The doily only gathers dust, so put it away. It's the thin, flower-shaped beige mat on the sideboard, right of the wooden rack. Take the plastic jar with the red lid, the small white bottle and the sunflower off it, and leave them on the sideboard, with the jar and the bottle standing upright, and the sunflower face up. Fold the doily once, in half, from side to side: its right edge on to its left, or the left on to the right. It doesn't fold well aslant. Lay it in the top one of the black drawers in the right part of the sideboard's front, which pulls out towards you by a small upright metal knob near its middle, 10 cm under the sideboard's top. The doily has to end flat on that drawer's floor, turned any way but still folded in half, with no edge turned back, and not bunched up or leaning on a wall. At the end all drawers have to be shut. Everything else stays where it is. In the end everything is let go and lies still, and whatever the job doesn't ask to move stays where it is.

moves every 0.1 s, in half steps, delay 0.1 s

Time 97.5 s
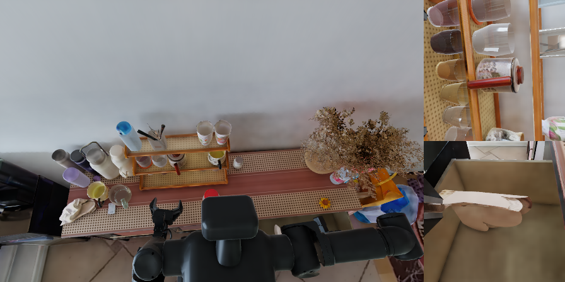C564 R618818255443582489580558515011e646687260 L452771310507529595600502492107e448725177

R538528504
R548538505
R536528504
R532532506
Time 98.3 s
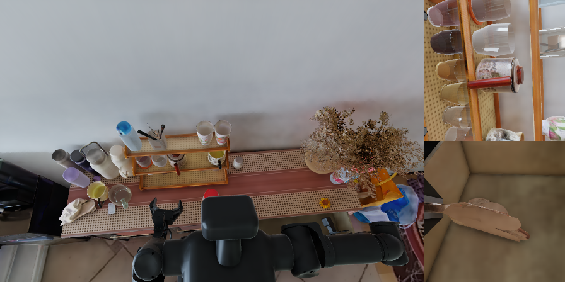C564 R632831256443582489580558514011e646701256 L452771310507529595600502492107e448725177

R522540507
R516542509502500502490
R522550507502498504490
R514540509
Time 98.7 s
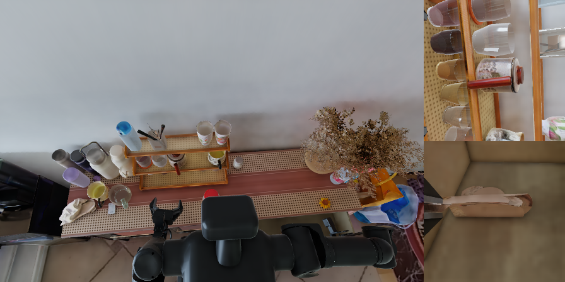C564 R636839256442581488579559515011e644712253 L452771310507529595600502492107e448725177

R510534509500502504490
R510534509
R506536508500500504490
R506526508
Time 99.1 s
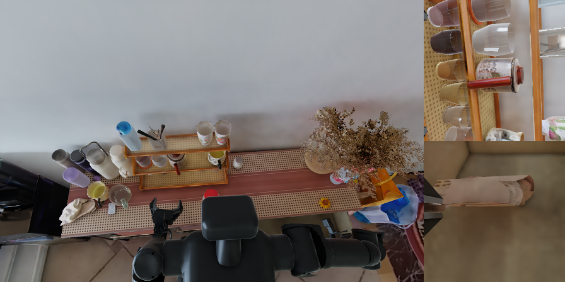C564 R638847257439578488577562515011e639725252 L452771310507529595600502492107e448725177

R506518508
R504514504502502502490e484528493
R502514502e482532495
R502518500500502502490
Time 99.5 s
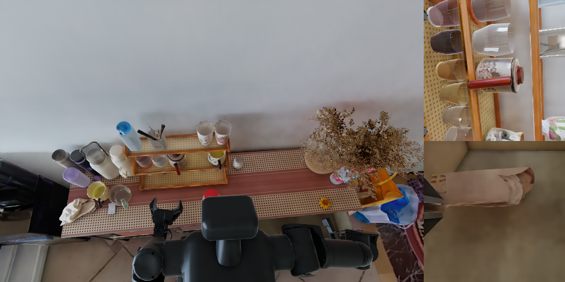C564 R639851257438578489576563514011e636732252 L452771310507529595600502492107e448725177

R504516502
R502516508500500502490
R502512506
R500508506
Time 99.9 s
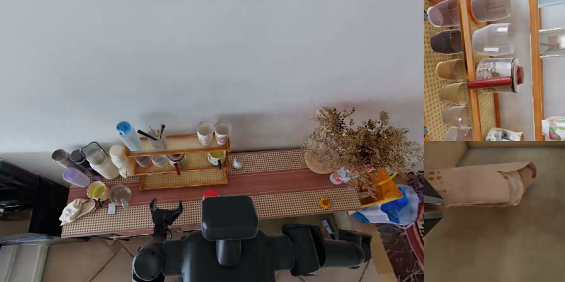C564 R640854257437577488575564514011e632737252 L452771310507529595600502492107e448725177

R500502504
hold
hold
hold
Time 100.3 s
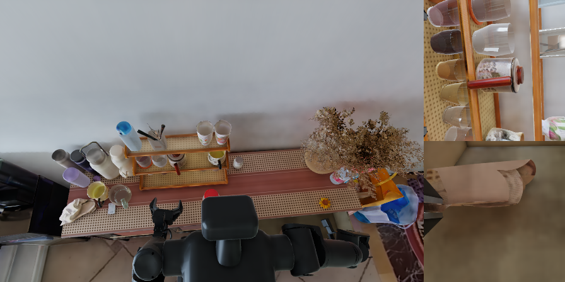C564 R640854257437577488575564514011e631738253 L452771310507529595600502492107e448725177

hold
hold
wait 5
R514502501502502496490
R526504504502502492490
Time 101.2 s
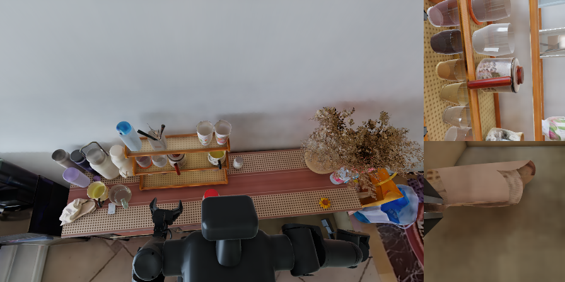C564 R641854258438577489576563514011e631739253 L452771310507529595600502492107e448725177

R534508502503504488490
R532510504503504488490
R520506501500502492490
R518504501500502494490
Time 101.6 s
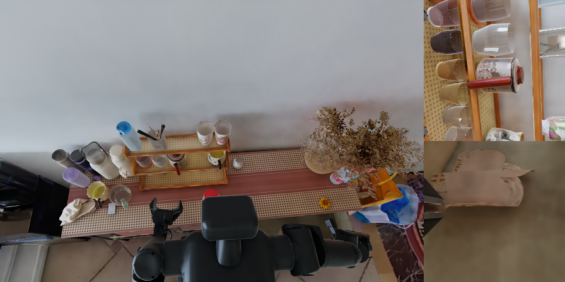C564 R647855258444582491581557514011e631739253 L452771310507529595600502492107e448725177

R520504503500502494490
R520506503502502492490
R512506503
R512502499500502496490
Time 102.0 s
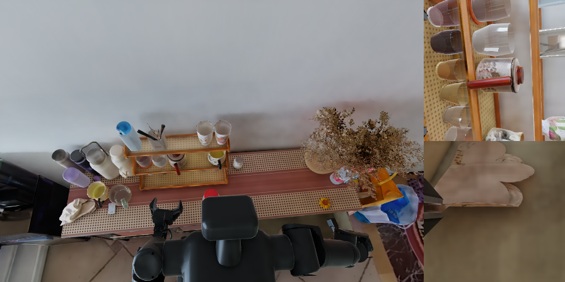C564 R651856259447584492583554513011e630740253 L452771310507529595600502492107e448725177

R512504501500504494490
R512502501
R516502497500502496490
R508506500
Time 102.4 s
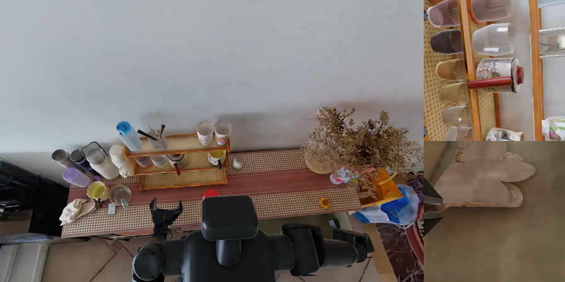C564 R654856259450586494585551512011e629742254 L452771310507529595600502492107e448725177

hold
hold
hold
hold
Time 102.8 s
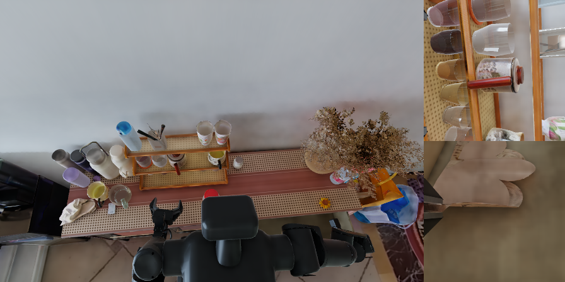C564 R654857259450586494586550512011e628743254 L452771310507529595600502492107e448725177

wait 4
R500500500500500500520
R500500500500500500520
R500500500500500500515
hold
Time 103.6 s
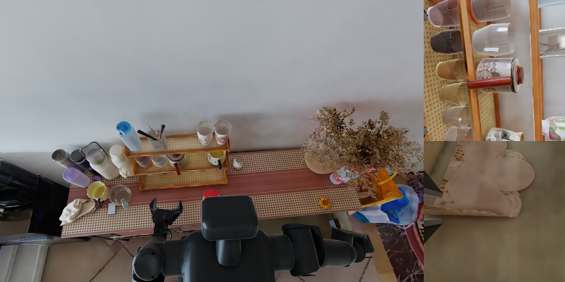C564 R654857259450586494586550512027e628743254 L452771310507529595600502492107e448725177

hold
hold
hold
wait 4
R518494501501504488500
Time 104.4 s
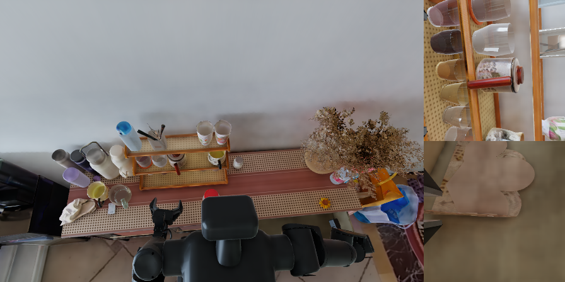C564 R654857259450586494586550512029e629741253 L452771310507529595600502492107e448725177

R536488502501506476500
R550470495500508470500
R548466495502510466500
R513430491507504476500
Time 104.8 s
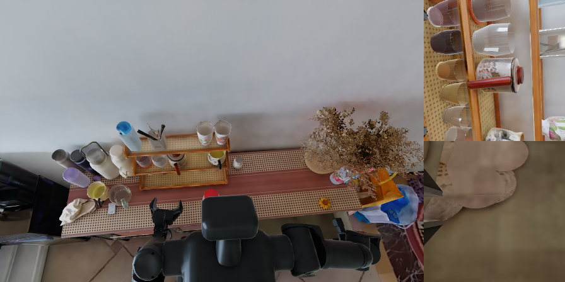C564 R662854261468595499594532508029e638727251 L452771310507529595600502492107e448725177

R479398487511498489500
R464386472512496493500
R456388465512498493500
R447394453514500495500
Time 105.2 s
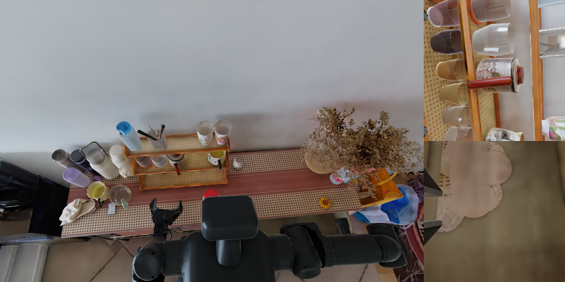C564 R657832262479597514597520510029e646699256 L452771310507529595600502492107e448725177

R443398455518502495500
R439410446518506497500
R439416448520508497500
R452438457514506499500
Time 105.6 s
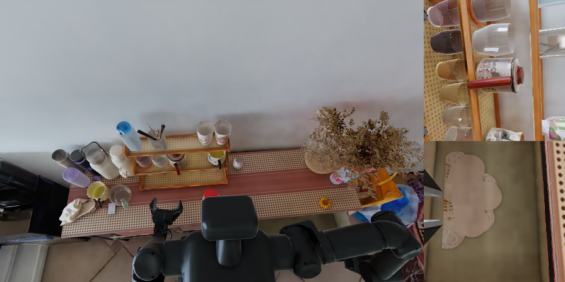C564 R645813256483593532598515511029e646687262 L452771310507529595600502492107e448725177

R468456466508504498500e500504504
R489478485
R495494486
hold
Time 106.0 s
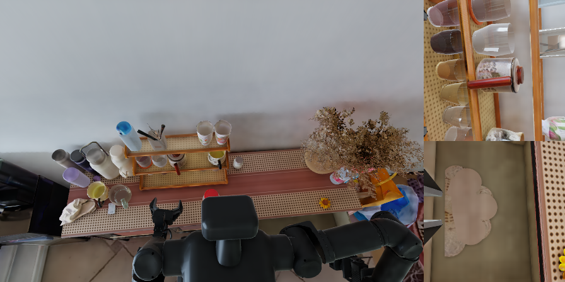C564 R641808252484592536599514510029e645687262 L452771310507529595600502492107e448725177

hold
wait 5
R497506482506500498495
R492510465510502495495
R488518437512502493482
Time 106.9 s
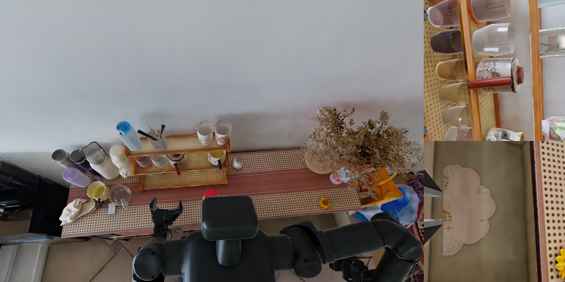C564 R640808250486591540599511510025e646691258 L452771310507529595600502492107e448725177

R486520429517502491485
R484522425514502493490
R484536435516502495487
R489552445520502493489
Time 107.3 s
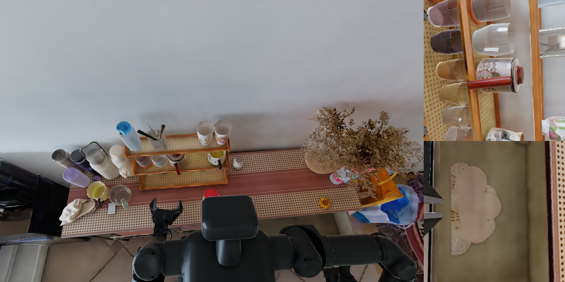C564 R638812239491586550599504511007e645702245 L452771310507529595600502492107e448725177

R485558447520502493500
R490566471518500497500
R496572492516500501500
R500574508518500501500
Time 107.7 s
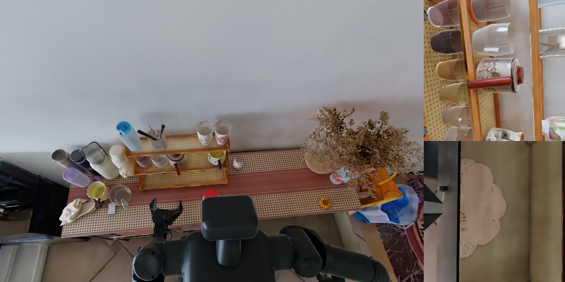C564 R636824231493579561599500510000e638718227 L452771310507529595600502492107e448725177

R496550506512500501500e453542443
R495546512512502501500e451540449
R509554515512504499500
R497540518508502498500
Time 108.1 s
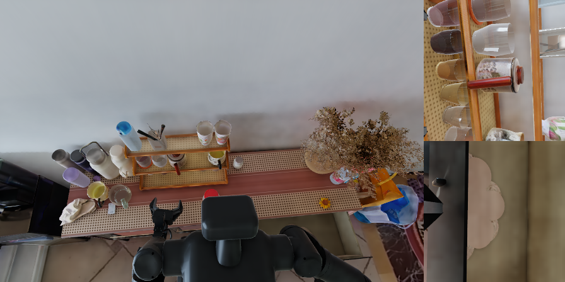C564 R636835233492573568599501511000e628729217 L452771310507529595600502492107e448725177

R497514524
R501502522
R497502520
R494500536
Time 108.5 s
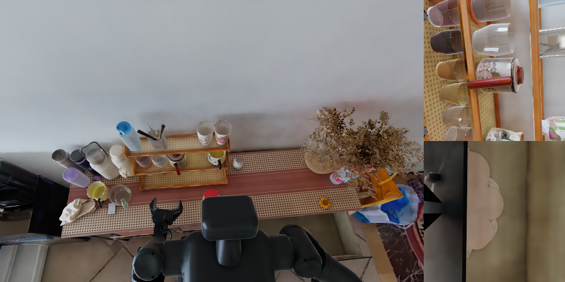C564 R635839236493571570600500510000e625732216 L452771310507529595600502492107e448725177

R495500552e527478520
R494498572e530476528
R499494582
R500496568
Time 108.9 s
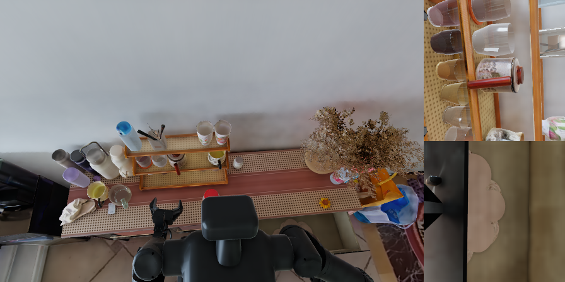C564 R634839247493572569599500510000e630729221 L452771310507529595600502492107e448725177

R498496572
R494498576
R494496574
R493496578
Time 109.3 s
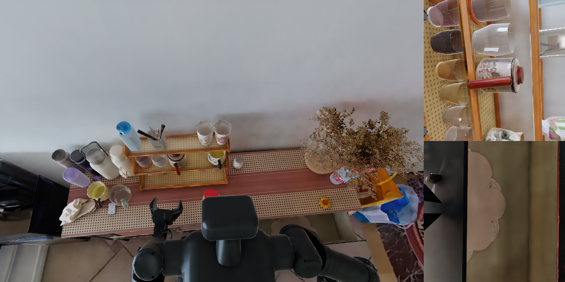C564 R633839257493572569599500510000e635726228 L452771310507529595600502492107e448725177

R493498580
R494496574
R493494580
R491496582
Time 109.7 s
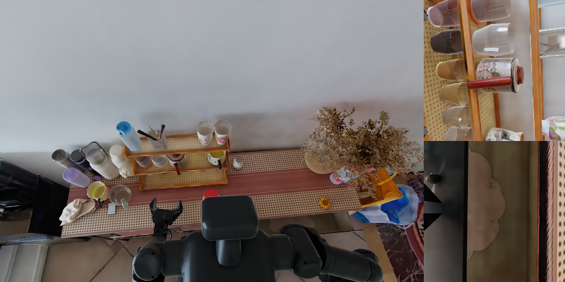C564 R632839271493572569599500510000e638723235 L452771310507529595600502492107e448725177

R494496576
R493494580
R493496578
R494494572
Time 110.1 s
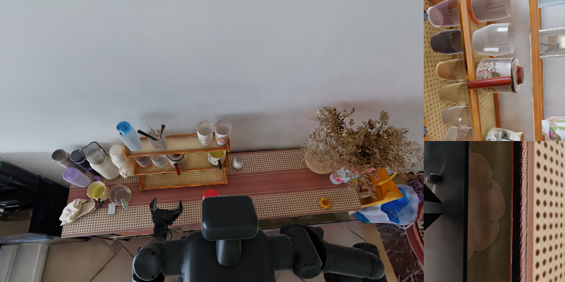C564 R630840284493572569599500511000e640722239 L452771310507529595600502492107e448725177

R496492564e504496508
R497494552e502496504
R498494542
R498498528
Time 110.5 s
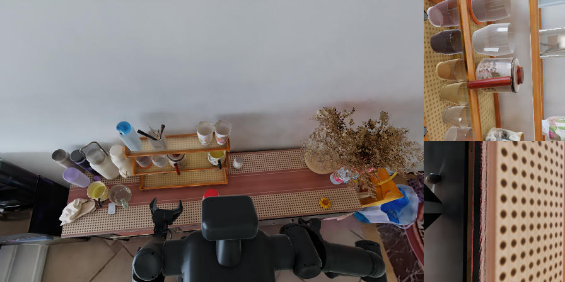C564 R629839293493571570599500510000e640721242 L452771310507529595600502492107e448725177

R498498526
R498496526
R498496526
R498496526
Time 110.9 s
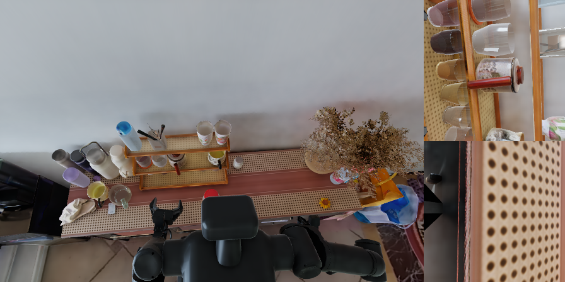C564 R629839296493572569599500510000e641721242 L452771310507529595600502492107e448725177

R498494526
R498494526
R499496522
R501496518
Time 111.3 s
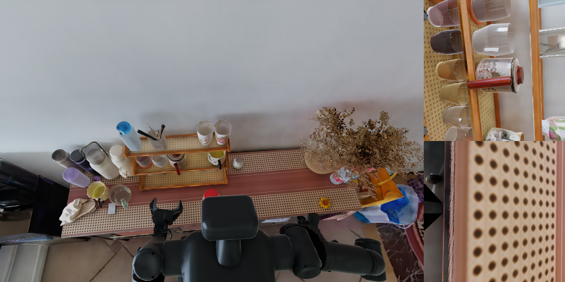C564 R629839299493572569599500511000e641721243 L452771310507529595600502492107e448725177

R501496514
R501496510
R501496510
R501496510
R500496508
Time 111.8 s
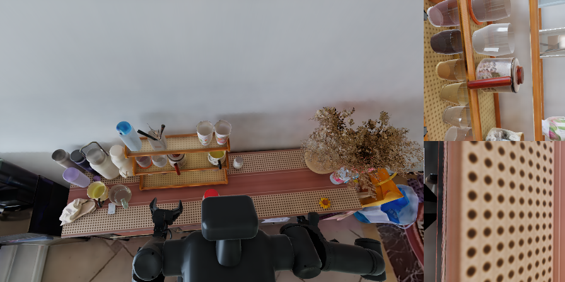C564 R629839300493571570599500510000e641721243 L452771310507529595600502492107e448725177

R500498506
R500498504
R500498504
R500498504
R500498504
R500498504
R500498504
R500498504
R500498504
R500498504
R503490486500500500514
R504484470500500500509
R505482450500500500520
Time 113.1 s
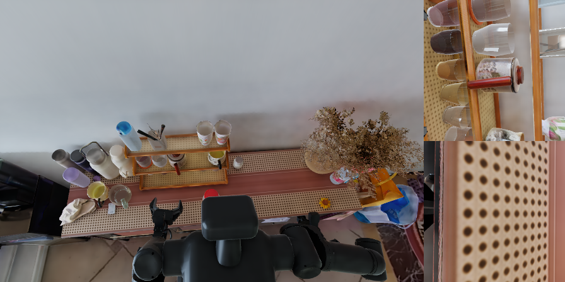C564 R629837300493570571600500510005e641720243 L452771310507529595600502492107e448725177

R502488436496500500514
R502494436494500500509
R501494448
R501496456
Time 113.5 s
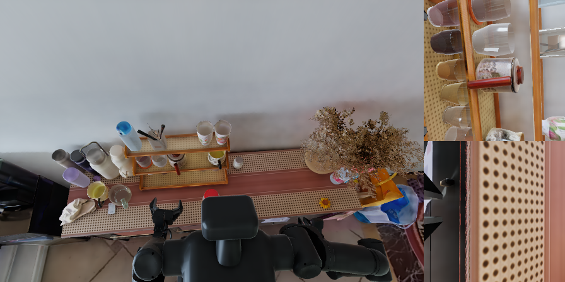C564 R630833292494569572600500509021e642717243 L452771310507529595600502492107e448725177

R500498462494498500508
R500500466496498500508
R500500470496498500506
R502502468
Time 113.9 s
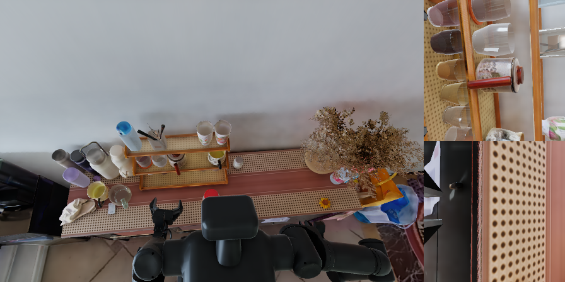C564 R630831288493569572600500510028e642716242 L452771310507529595600502492107e448725177

R500500468
R500500468
R499502476
R499504482
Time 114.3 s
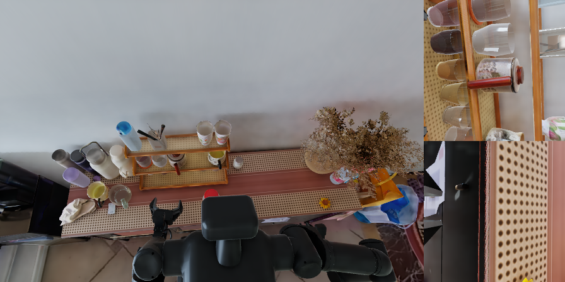C564 R631830285493570571600500510029e643715242 L452771310507529595600502492107e448725177

R499504484
R499506484
R499506484
R499504488
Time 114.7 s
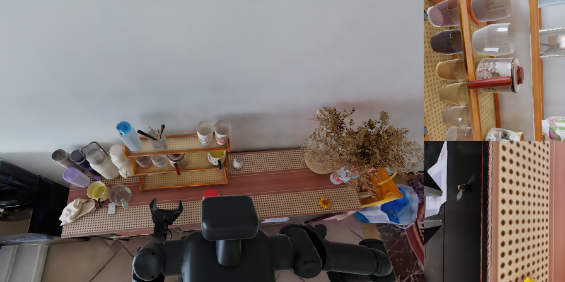C564 R631831284493570571599500510029e643715242 L452771310507529595600502492107e448725177

R498504492
R500502496
hold
hold
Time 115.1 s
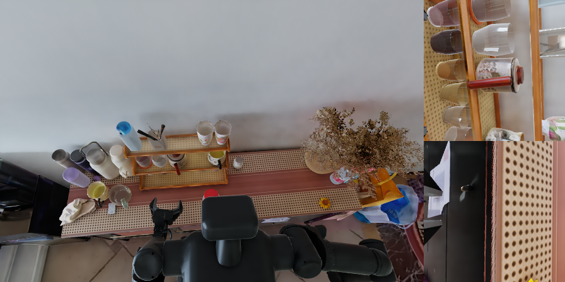C564 R631831283493571570599500510029e643715242 L452771310507529595600502492107e448725177

hold
hold
hold
hold
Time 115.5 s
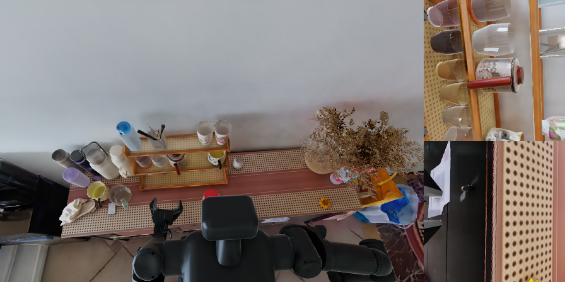C564 R631831283493571570599500510029e643715242 L452771310507529595600502492107e448725177

hold
hold
hold
hold
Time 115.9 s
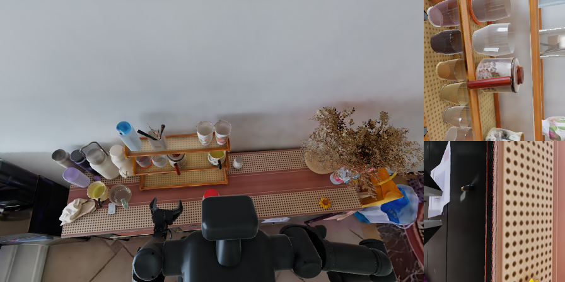C564 R631831283493571570599500510029e643715242 L452771310507529595600502492107e448725177

hold
hold
hold
hold
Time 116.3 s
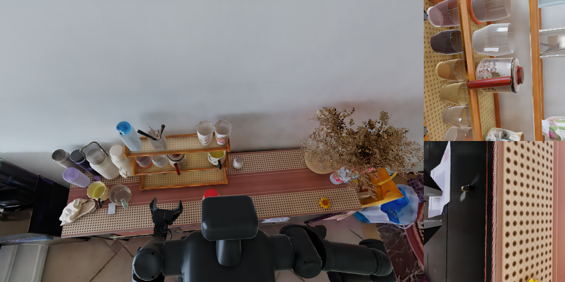C564 R631831283493571570599500510029e643715242 L452771310507529595600502492107e448725177

done
